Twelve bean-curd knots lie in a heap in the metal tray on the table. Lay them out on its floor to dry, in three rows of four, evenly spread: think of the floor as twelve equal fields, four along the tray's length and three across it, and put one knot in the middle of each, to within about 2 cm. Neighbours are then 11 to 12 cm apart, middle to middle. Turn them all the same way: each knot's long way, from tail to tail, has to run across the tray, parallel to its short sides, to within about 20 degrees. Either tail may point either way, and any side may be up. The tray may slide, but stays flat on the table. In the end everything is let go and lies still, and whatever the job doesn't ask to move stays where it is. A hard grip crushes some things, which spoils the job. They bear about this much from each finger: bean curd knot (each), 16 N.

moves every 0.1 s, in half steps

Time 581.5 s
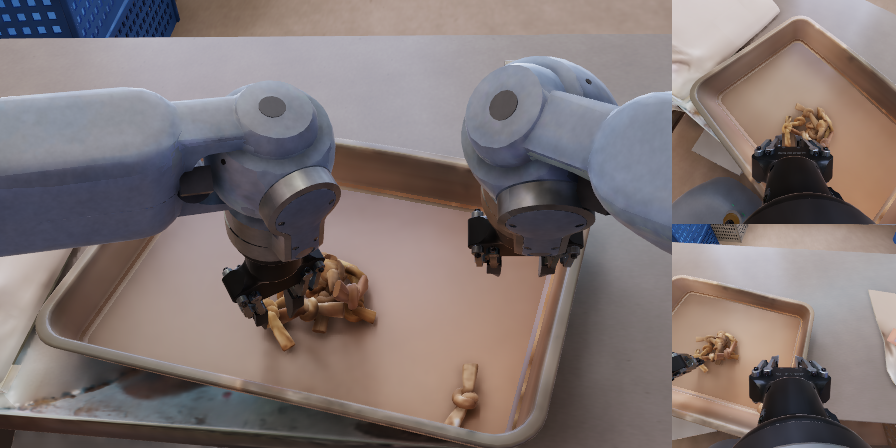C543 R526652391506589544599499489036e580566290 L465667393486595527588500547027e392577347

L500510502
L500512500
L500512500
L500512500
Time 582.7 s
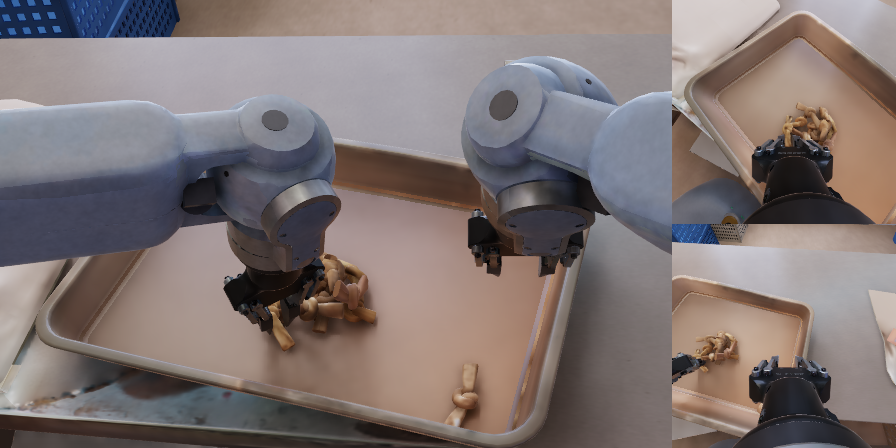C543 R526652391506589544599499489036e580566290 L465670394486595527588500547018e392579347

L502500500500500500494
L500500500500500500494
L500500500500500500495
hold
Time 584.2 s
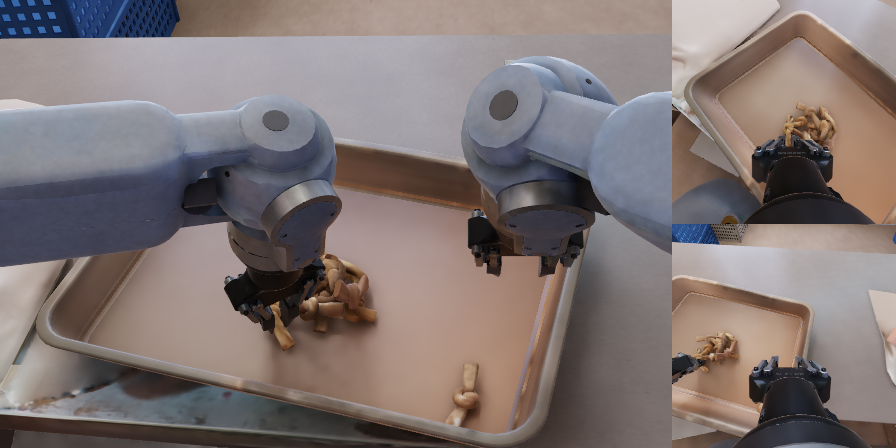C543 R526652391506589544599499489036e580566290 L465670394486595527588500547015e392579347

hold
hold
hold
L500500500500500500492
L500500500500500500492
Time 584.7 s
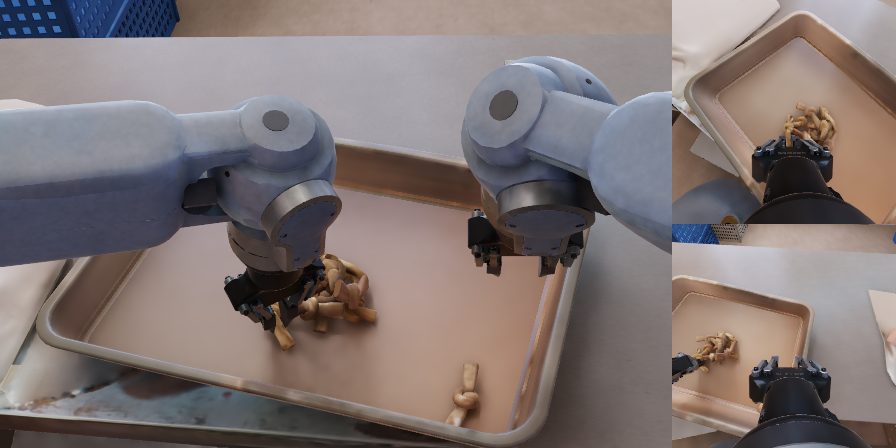C543 R526652391506589544599499489036e580566290 L465670394486595527588500547012e392579347

L500500500500500500495
hold
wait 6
L500476500
L500452500
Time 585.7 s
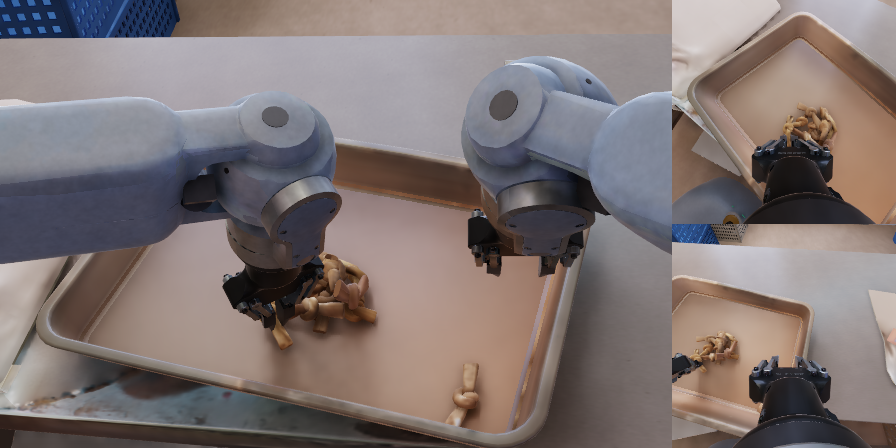C543 R526652391506589544599499489036e579566291 L465668393485595527588500547009e391577346

R480502510498492500500 L484416503500522500500
R457504521498484500500 L466398505500542500500
R424504540496472499500e463484560 L420426508502552498500
R402506550493464497500e446478578 L391466503502560498500
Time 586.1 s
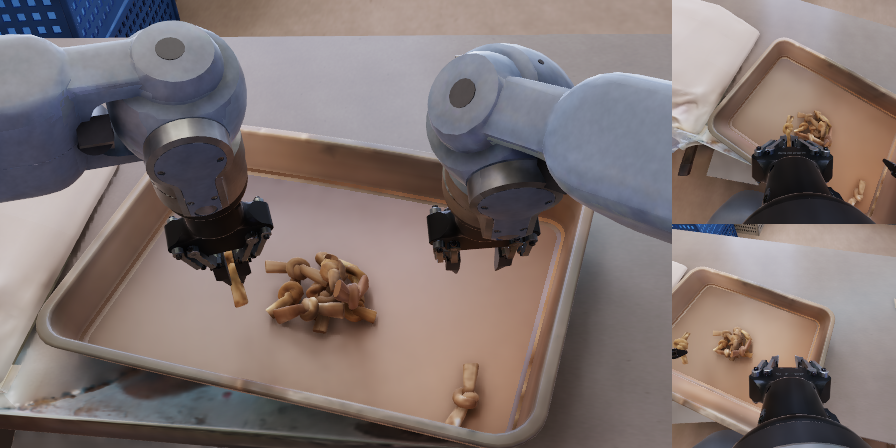C543 R513653396498591542600499505036e573564299 L454653395495595530599500517009e374568344

R394504560495462497500 L365494500500560500500
R396506560495462497500 L371498497500560500500
R400508559495462497500e390392591 L383524497500556500500
R411502563497462495500e372388583 L398548498500554500500
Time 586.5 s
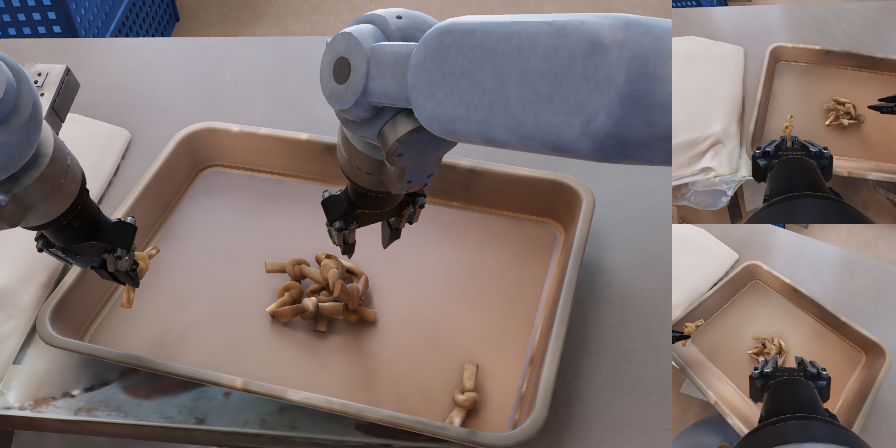C543 R487656406486593535594501535036e556552317 L429655397509595531596500473009e347566331

R443500552499474494500 L439560492496538501500e455490466
R469498541499486496500 L476558491496522501500e495470497
R489502518e460478516 L496528499500512502500
R502498510e483486505 L492508502
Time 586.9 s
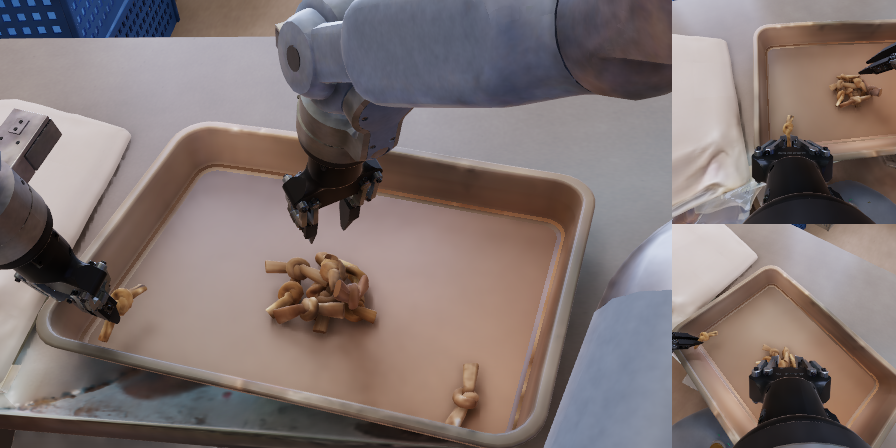C543 R479656413484593533590500545036e542544324 L423664395513595528591500459009e342564327

R507498505 L500498502
hold
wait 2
R495512507500496498495 L500518500500496500500
R491522516500490498495 L500536500500492500500
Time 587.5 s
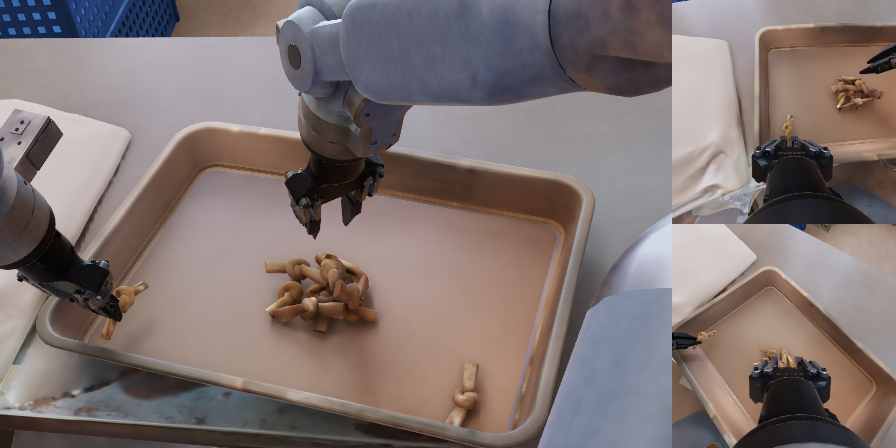C543 R479656414484593533588499547034e540544325 L424665396513595529592500460009e343563328

R484536524500484500494 L499540496498494502500e519488515
R487544529500484500500e448508525 L497530496e519476515
R492542522500490500500e447498521 L496512503
R503532516 L495504503
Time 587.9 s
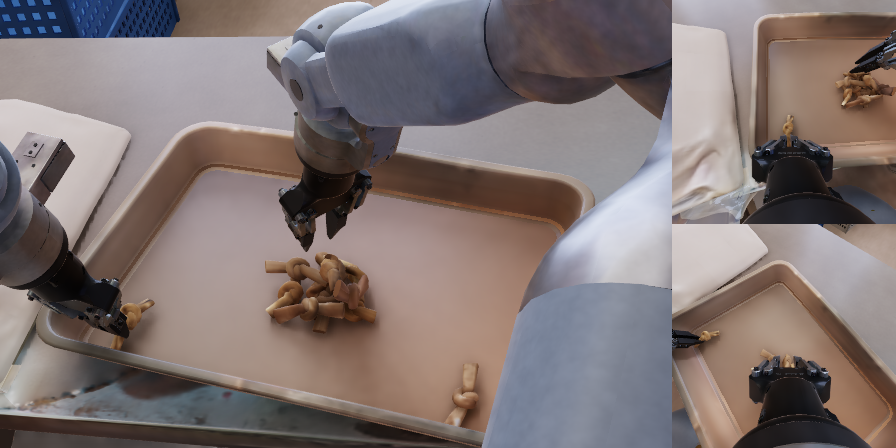C543 R475664418480593531583500555029e532546329 L424670395512595528592500462009e346562330

R506514509 L496502501
R500508500 L496502501e505484503
L496502501e505484503
L496502501
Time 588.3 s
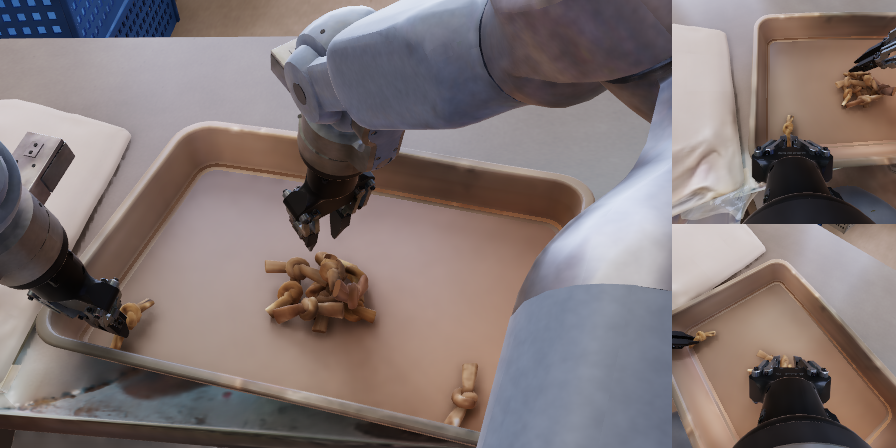C543 R476665419481593531584499555029e531547329 L424670396511595529592500462009e346560330

hold
hold
R500506500 L498500500500498500525
R500510500 L498500498500498500525
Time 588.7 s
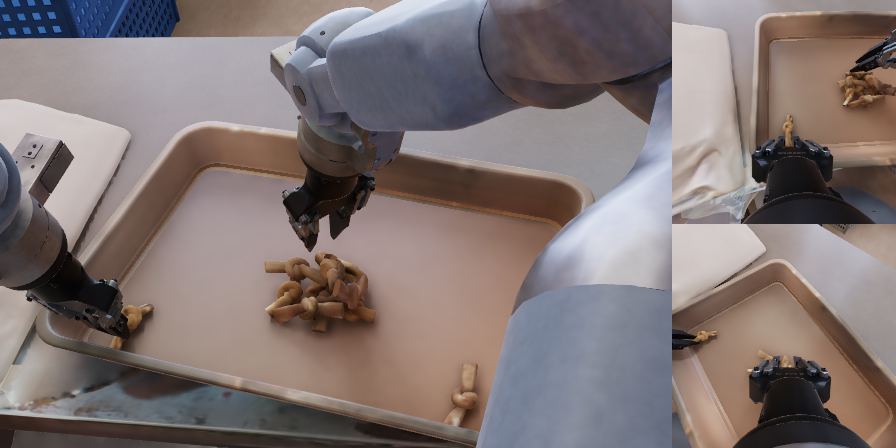C543 R476666419481593531584499555029e531547330 L423671396511595529593500463015e346560330

R500512500 L502500500500500498518
R498510500e478492504 L504498499500500498505e513470505
R498510500e476488505 Le516462507
R503506504 L498496502
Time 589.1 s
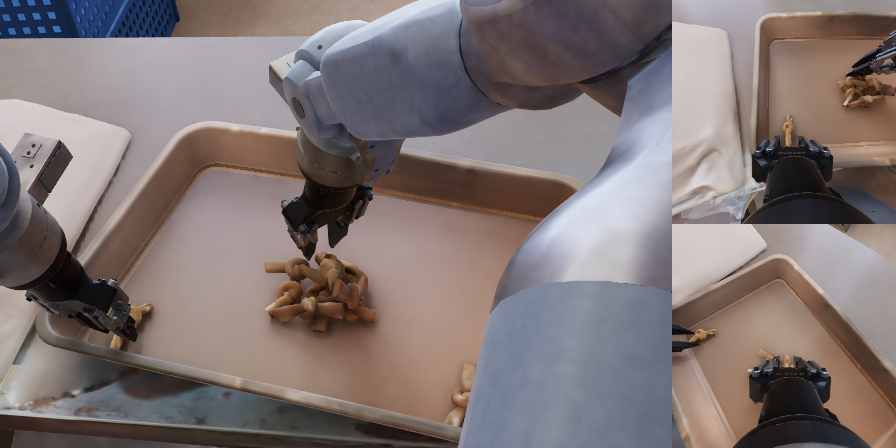C543 R476668419481593531583499555029e528547331 L423670396511595529593500463033e348556331

R503504505
R500506502
R498508500 Le518466507
R501506496 Le520462508
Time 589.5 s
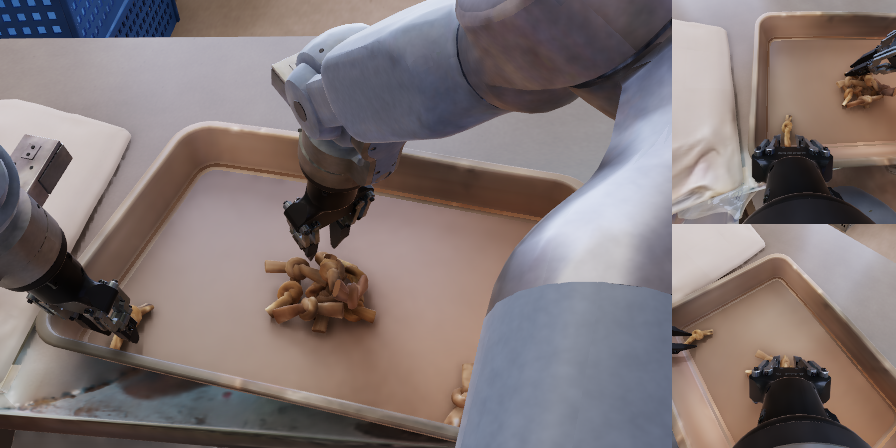C543 R476669419481593531584499555029e528547331 L424671395512595528593499463033e349554332

R505502493e492488500 L496498503
R508502490e494484499
R507498493
R501498494 Le520470506
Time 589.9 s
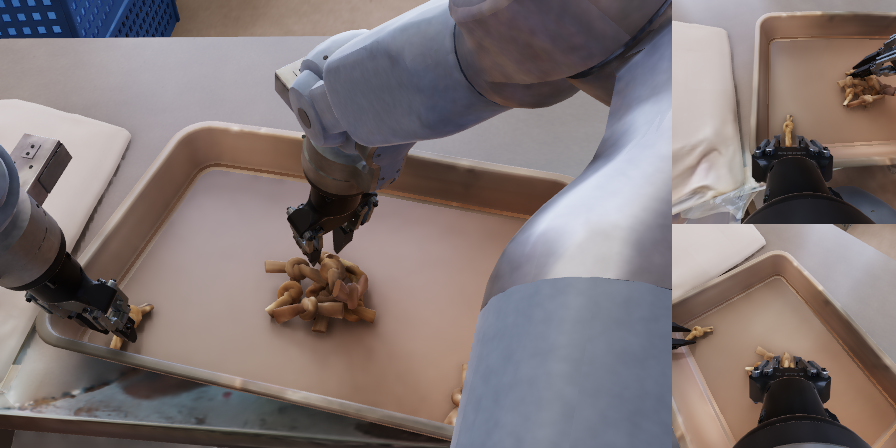C543 R476670418481593531583499555029e527545331 L423671395511595528593500463033e350552332

R502498498500500500495 Le518470507
R504498501500500500495 L497496505
R504498501500500500494
R502498502500500500494
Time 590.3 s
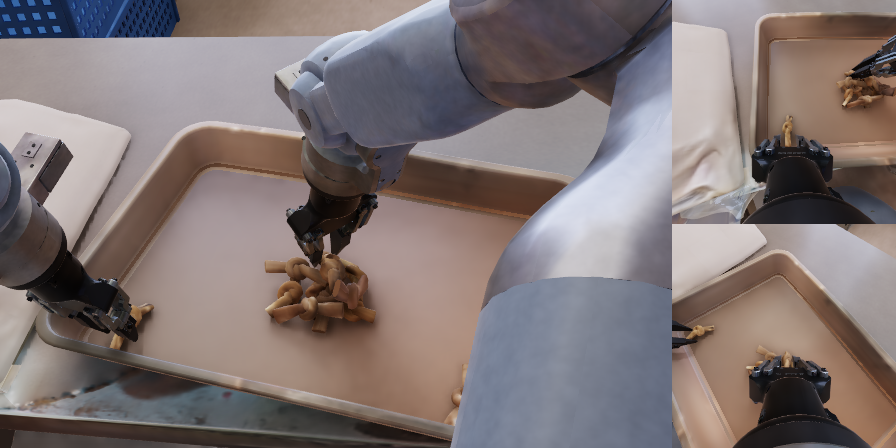C543 R476670417480593531583499555023e527545331 L424671396511595528593500463033e352549333

R502498502500500500494
R502498502500500500494
R502498502500500500494
R502498500500500500494
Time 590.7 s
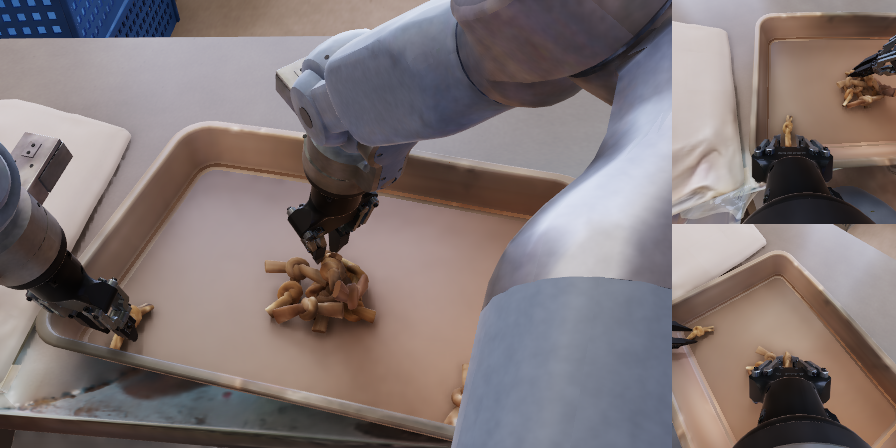C543 R477670418480593531583499555019e527545331 L424670396512595528593500463033e352549333

R502500500500500500494
R500500500500500500495
R500502498500500500495
R500502498500500500507
hold
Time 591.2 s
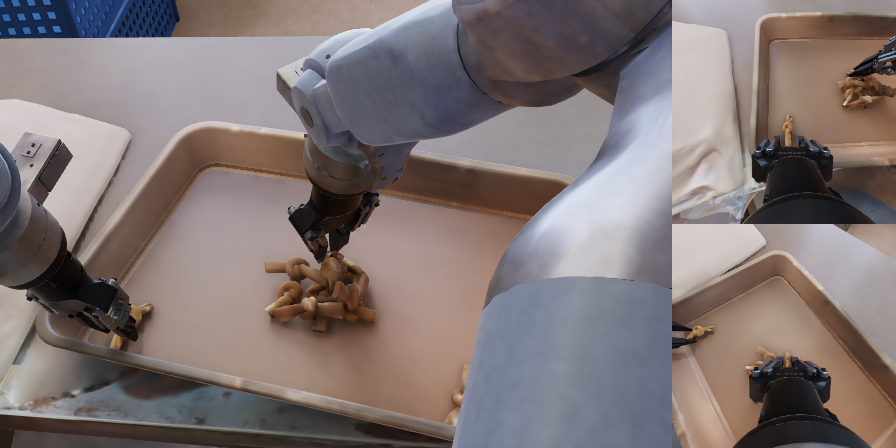C543 R477670418480593531583499555017e527545330 L424670396512595528593500463033e352549333

hold
hold
R500480500 L500480500
R500460500 L500458500
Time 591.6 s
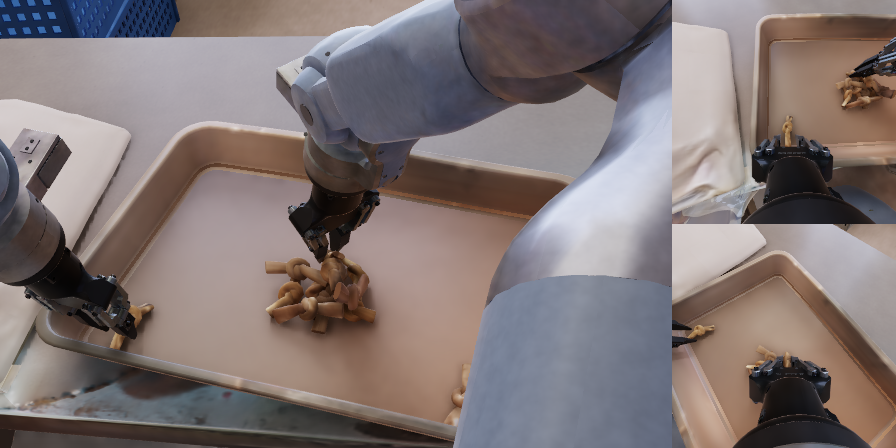C543 R477668417481593531583499555017e528543329 L424668396511595528593500463034e352547332

R510426498500514500500 L513432502500522502500
R521406492500528500500 L529420500500544502500e509436486
R556430475502536502500 L558440507500556500500e537440503
R586466458502542502500 L573468510501562504500
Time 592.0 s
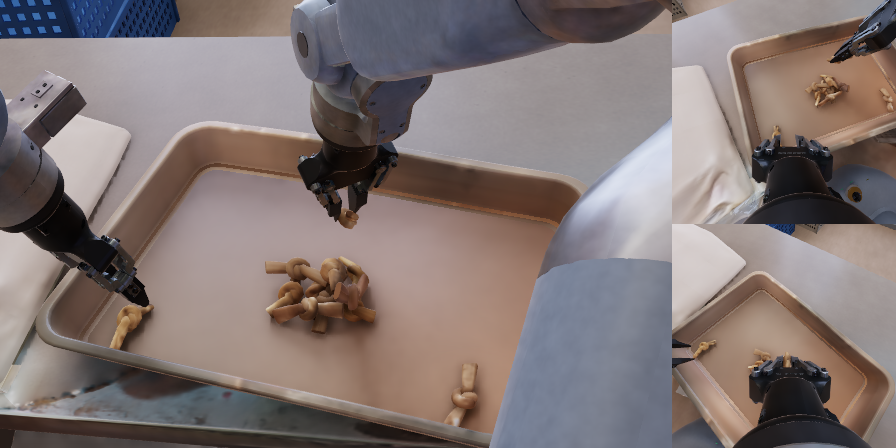C543 R487653415488593536594499535017e535533323 L433656396520595522575500434034e357537332

R605496442498544500500 L581492508501562504500
R599498446498544500500 L585498508498562502500e590476533
R602502447498544500500 L583502508499562504500e604476532
R602504449500544500500 L580500515501562506500
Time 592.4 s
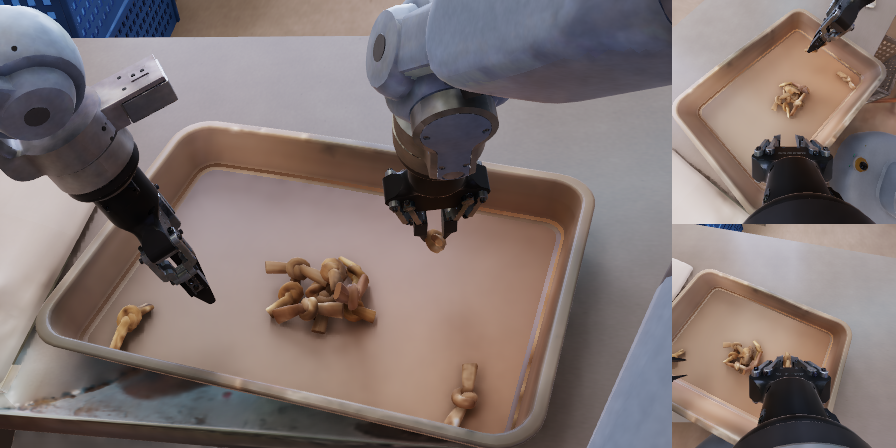C543 R509653405500593537600499501017e548530315 L452655396526596510536500407034e375534338

R587528456500542500500e571538466 L582500514501562504500
R572550461498540500500e567566478 L584502514500562502500
R529560474496530503500 L566504513500546502500e585518518
R500548492498518502500 L550504515500530502500
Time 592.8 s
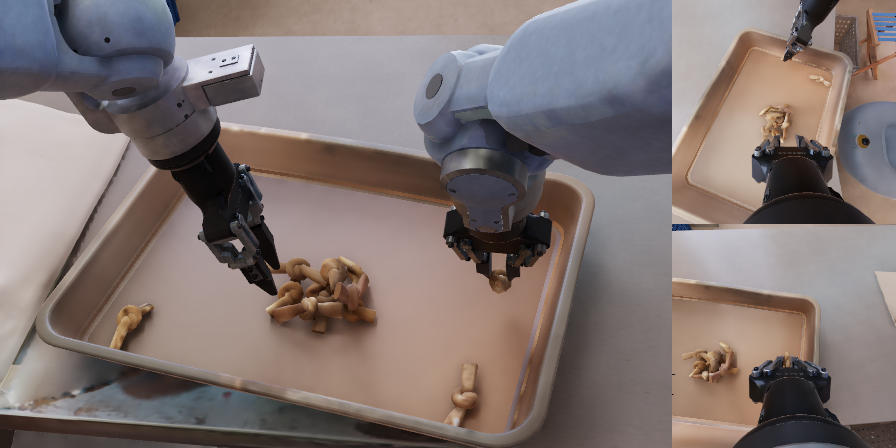C543 R522662398510593535597499476017e558538311 L468655397527596499496500400034e393535342

R493524504500506500500e511538506 L522504510500514502500
R500508502e516528497 L505502507
L496502503
R498498502 L496502501
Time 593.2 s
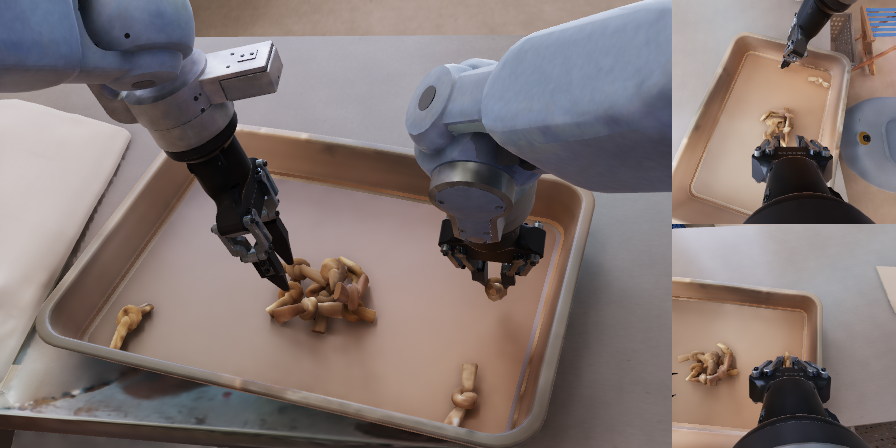C543 R522664398510593535597499474017e559543312 L470655398526597498493500400034e397537343

L496502499
L496502499
L498502500
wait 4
R501518504500510500500 L512516498
R503536505500522500500 L521534494
R498536502500516500500e510558508 L525544491
R498526502500506500500e522562496 L521542494
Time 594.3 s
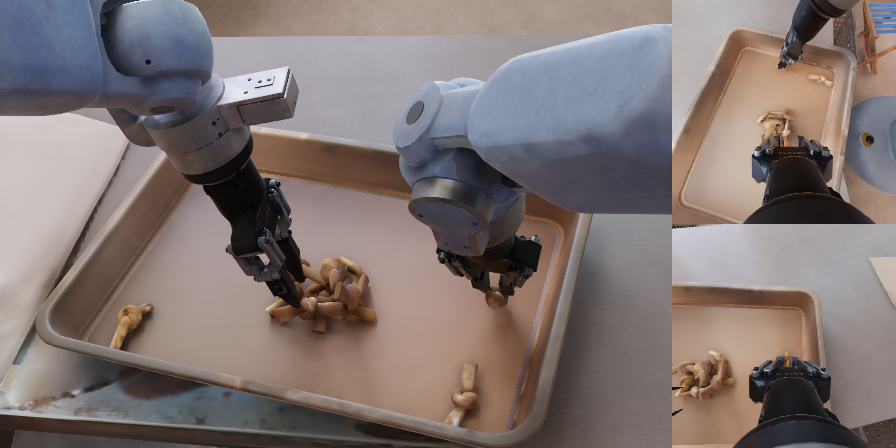C543 R522669400515593534594498465017e558549314 L473662397525597498493500400034e399541344

R496516501 L514524499e496532509
R496506499 L508508498e489520506
R499506496 L506498499
R499506496 L504496499
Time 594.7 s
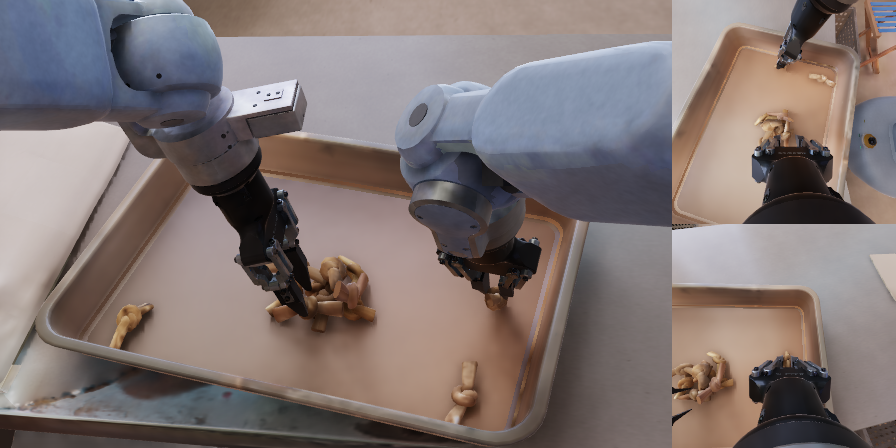C543 R522670400514593534593499464017e560552313 L474664397526597498493500400034e398544345

R497504496
R497504496
R499504496
R499504496
R499504496
R499504496
R500502498
R500502498500500500523 L500504500
R500502498500500500523 L500508500
R498498500500500500517e515524491 L502512500
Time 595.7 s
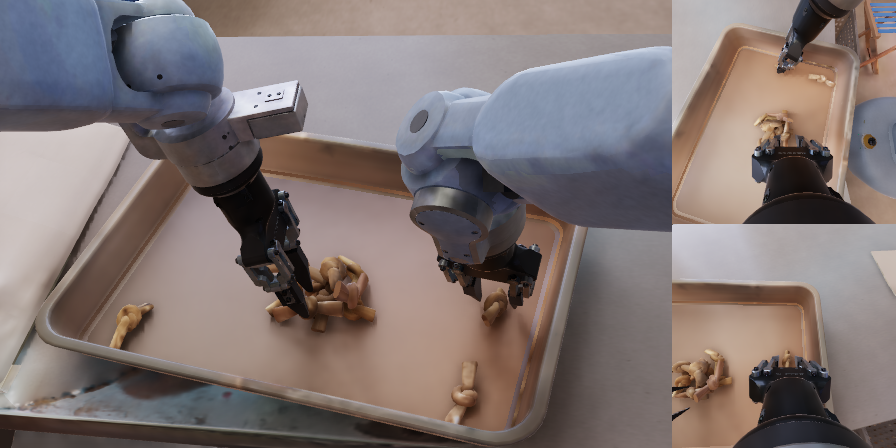C543 R522671399514593533593498464037e560553313 L474665397526597498493500400034e398544345

R499494504502500502505e518532488 L502512502
L502512502
L502512502e491520504
R501496504 L502512502e491522504
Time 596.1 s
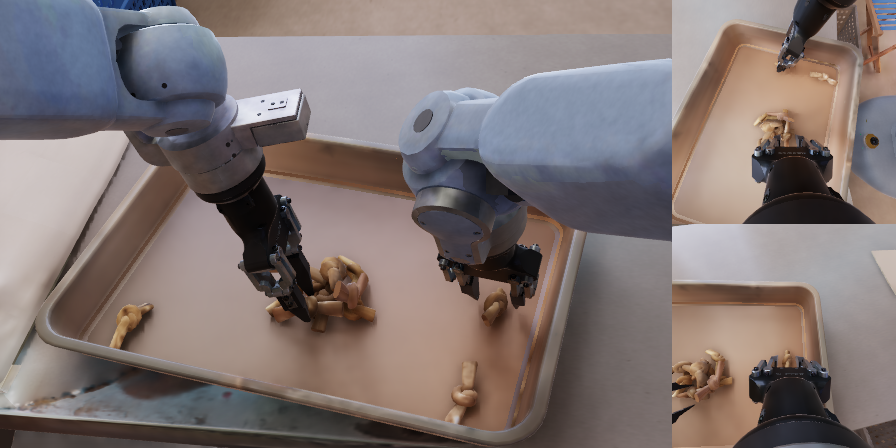C543 R522671399514593534593500464039e562556312 L474667397526597498493500400034e398547346

R501496504e515534491 L504510499
Re516538489 L502508502
R500504498 L500504502500498500495
L500502502500500500495
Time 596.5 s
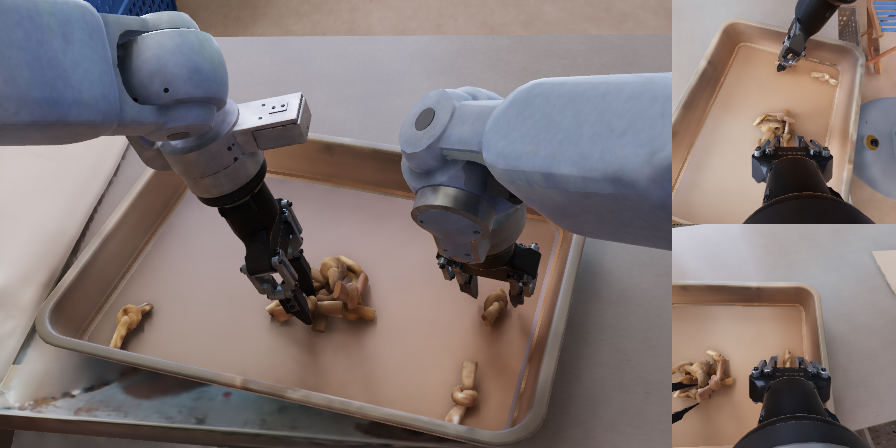C543 R522671399513593534593500464039e564559311 L474668397526597498493500400032e397548346

L502502500500500500494
L500502500500500500494
L500502500500500500494
L500502500500500500494
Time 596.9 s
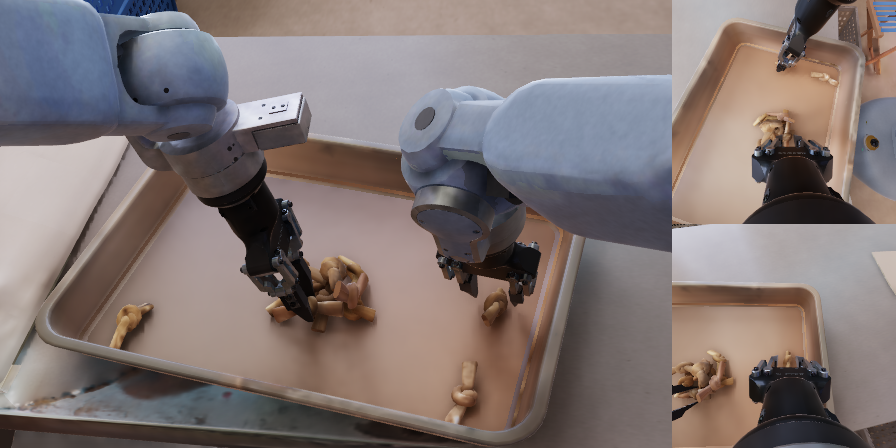C543 R522671400513593534593500464039e564560311 L475668397526597498493500400024e397548346

L500502500500500500494
L500500500500500500494
L500500500500500500494
L500500500500500500495
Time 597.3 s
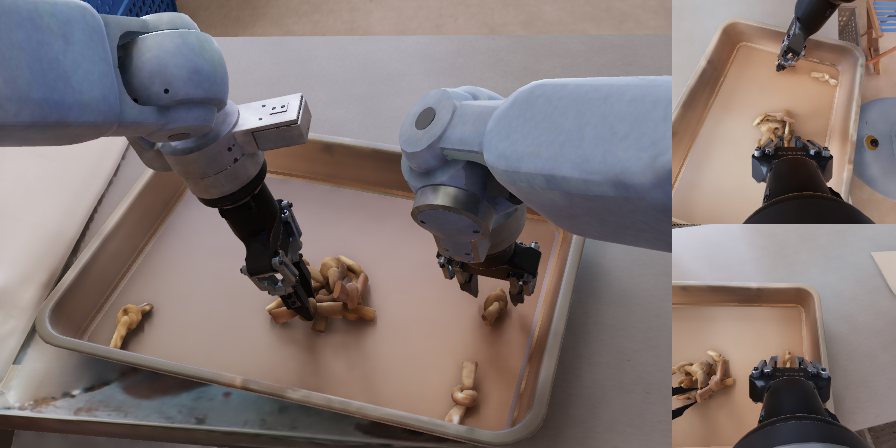C543 R522671400513593534593500464039e564560311 L475668397526597498493500400021e397549346

L500500500500500500495
L500500500500500500507
hold
hold
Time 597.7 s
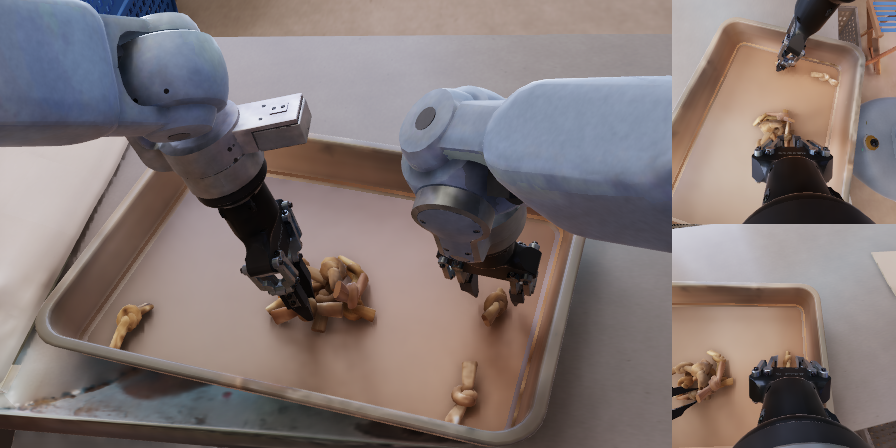C543 R522671400514593534593500464039e564560311 L475668397526597498493500400020e397548346

hold
R500482500 L487488496
R500462500 L472476493
R482432504500492500500 L474444501502480500500
R466414505498484500500e512494487 L483422505502462500500
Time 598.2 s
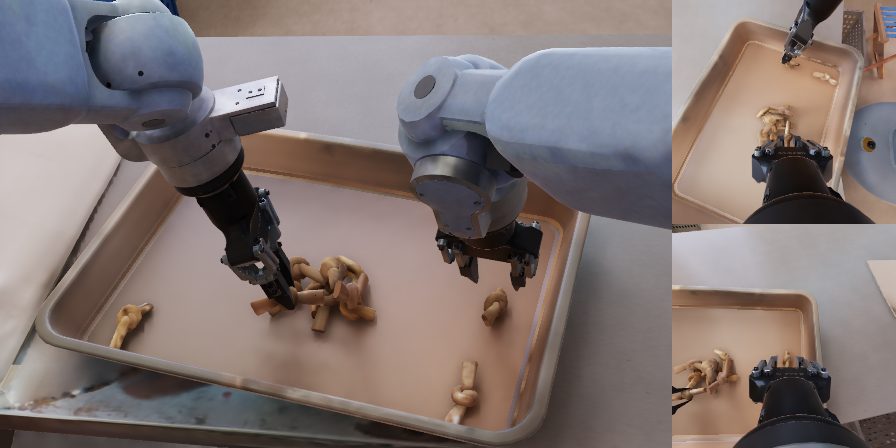C543 R521662399513593533595498468039e564557310 L470661397526597501504500400020e391543345

R427436513498476502500e495514507 L473430520502452498500
R395470515498472502500 L453454538502444498500
R382496509496470501500 L434482548502440498500e480460484
R384498513496470501500 L431494553502440500500
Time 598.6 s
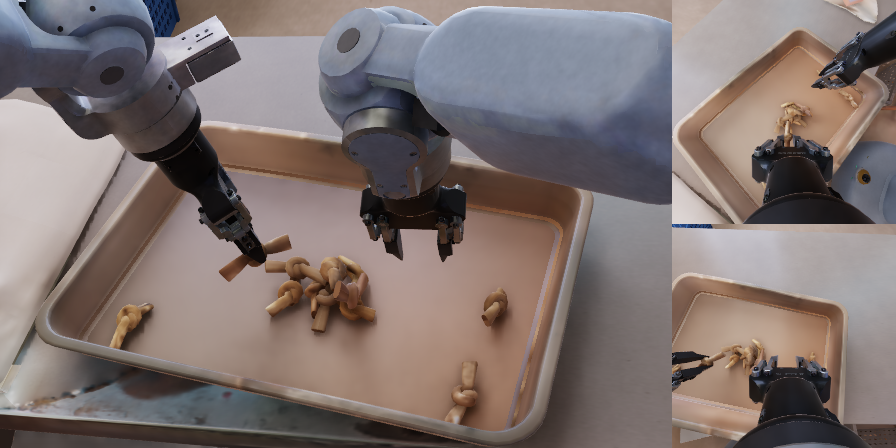C543 R501656402506594533599498487039e559559315 L461653405526596513546500411020e384537342

R393502513496472501500e453526540 L422500556502440502500
R399502514496474503500e453528538 L425500554502440500500
R426504509498484502500 L423502554502440500500e499486494
R451500508500490500500 L427504553500440500500e507490496
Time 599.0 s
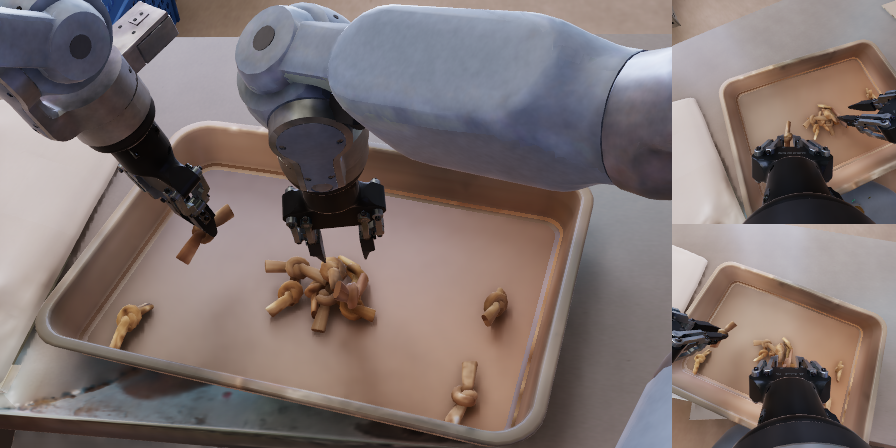C543 R483656404500595532600499503039e550562322 L446653416518596523580500440020e383534340

R474500503 L429518555502440502500
R490500502 L441536551504440499500
L464550524500456500500
L487548507500472500500
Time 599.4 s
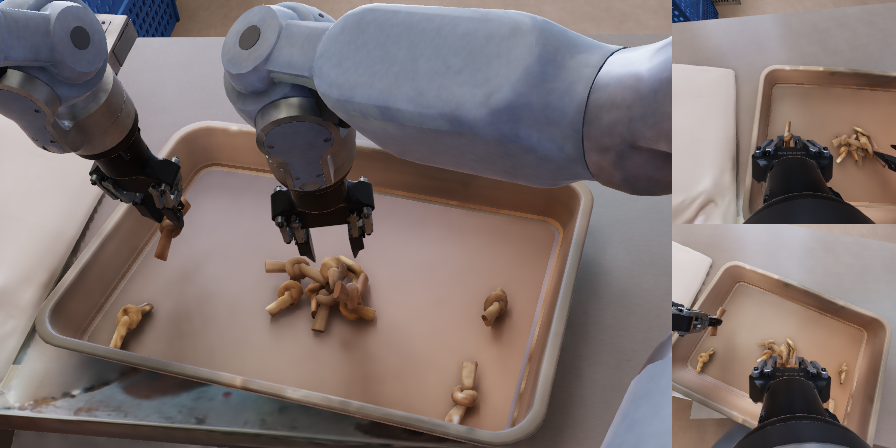C543 R481656404500595532600499504039e549562323 L436660424508595530597500474020e384538342

L500526502500486500500e487536509
Re498490500 L500510498e480524504
Re498490500
R498496500
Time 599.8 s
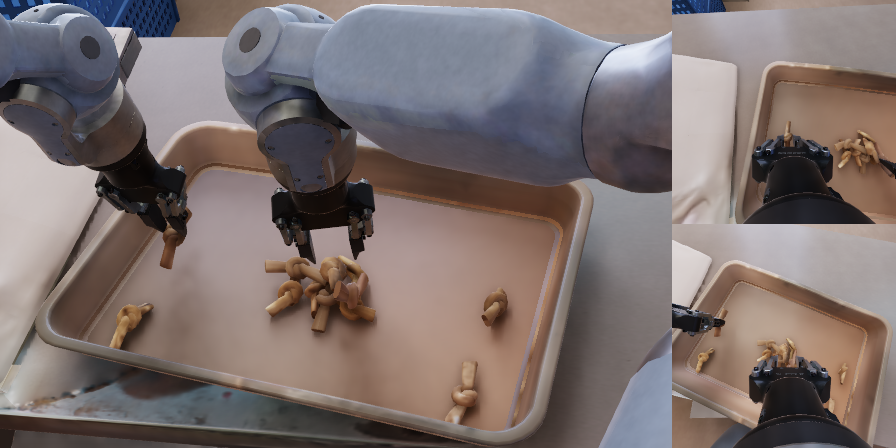C543 R481656404500595532600499505039e549561323 L436663424506595530597501478020e383542343

R496496501
hold
hold
hold
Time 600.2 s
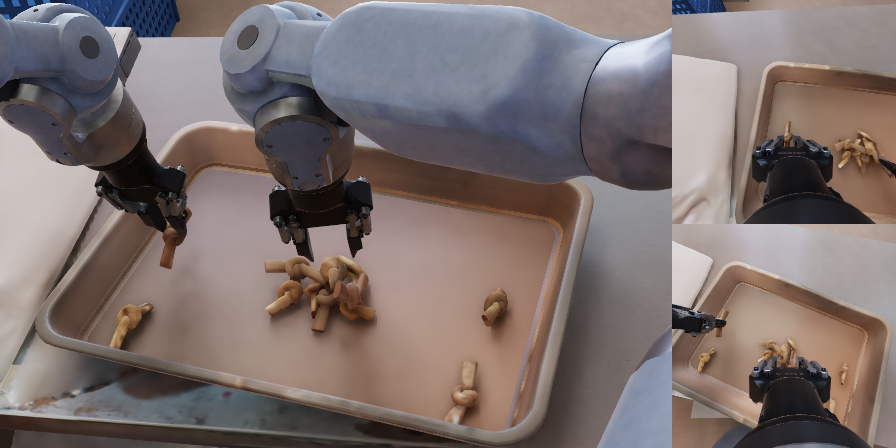C543 R481656404500595532600499505039e548561324 L436662424506595530597500478020e383542343

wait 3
R500510512496506501500 L497516505500510500500
R501520526492510500500 L494534511500520500500
R505530527492510500500 L489536508500514500500
R506534521494508499500 L489528506500506500500
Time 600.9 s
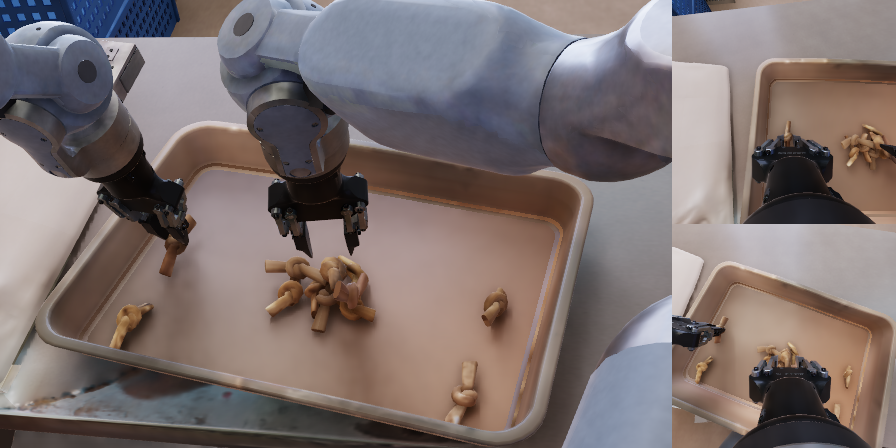C543 R481660408501596528600499499039e543562326 L436667426510595530595500468020e383545344

R506524509 L497514505
R502510502 L496508501
R502502500 L498504498
L498504498
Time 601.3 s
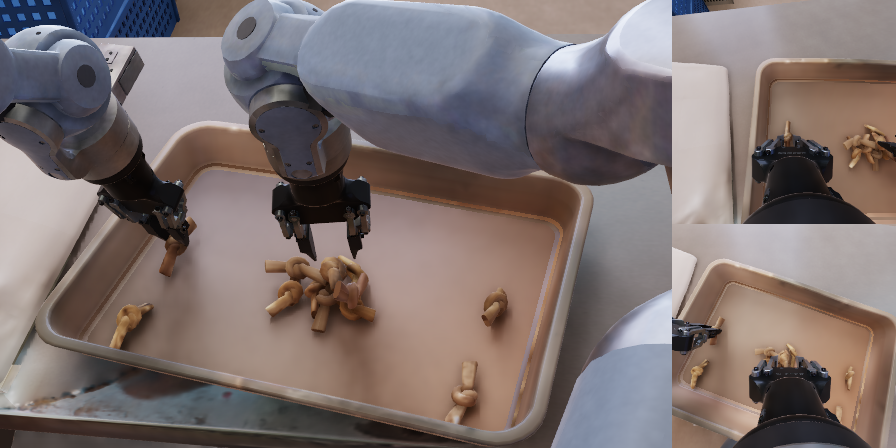C543 R481661409502596527600499498039e542564327 L435668427510595530595500467020e383546344

L498504498
L498504498
hold
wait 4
R500504500 L502500500498500500514
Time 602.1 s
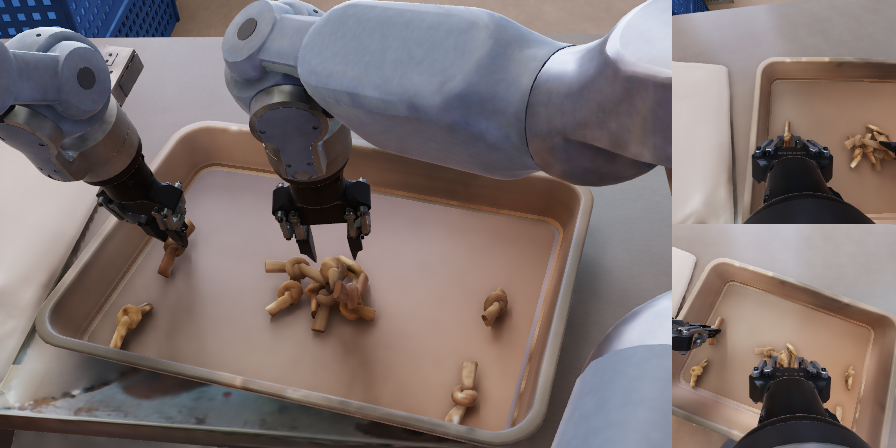C543 R481662409502596526600499498039e542564327 L435669426510595529594500467022e383546344

R500508500 L502500500498500500510
R500510502 L502498502500500500507
R500510502 L500496502
R500510502
